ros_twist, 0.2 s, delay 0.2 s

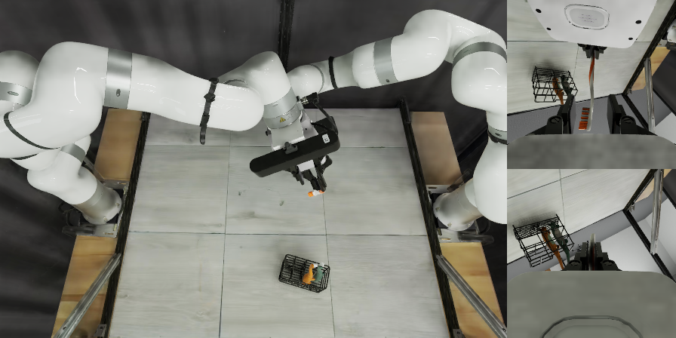R 7 -108 177, -77 -42 -49, 15 -85 50, 6. L -6 -63 284, -37 -42 -83, 21 -90 37, 37. Camera -328 64 981, 43 1 -90, 2 -100 0

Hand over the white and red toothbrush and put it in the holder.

right_twist: {linear: {x: 0.000, y: 0.000, z: 0.000}, angular: {x: 0.00, y: 0.00, z: 0.00}}
right_gripper: {position: 0.000}
left_twist: {linear: {x: -0.035, y: -0.034, z: -0.077}, angular: {x: 0.00, y: 0.00, z: 0.00}}
left_gripper: {position: 0.038}
